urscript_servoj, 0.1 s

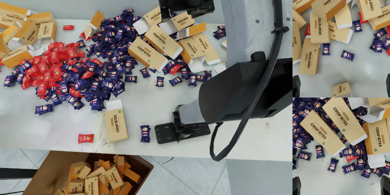R joints -5 76 94 -85 -4 -5, 266 -410 293, 41 4 -91, 3 -100 -3, 89. L joints 13 76 98 -83 7 11, 277 441 315, 49 -1 -87, 0 -100 1, 98. Camera -121 -246 599, 43 -7 -90, -18 -98 -1
servoj([-0.0887, 1.3229, 1.6424, -1.4750, -0.0782, -0.0958]) # right
rq_move(23) # right
servoj([0.2219, 1.3314, 1.7070, -1.4422, 0.1215, 0.1850]) # left
rq_move(0) # left

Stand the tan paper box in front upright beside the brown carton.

servoj([0.0607, 1.2898, 1.5700, -1.5063, -0.0110, 0.0969]) # right
rq_move(26) # right
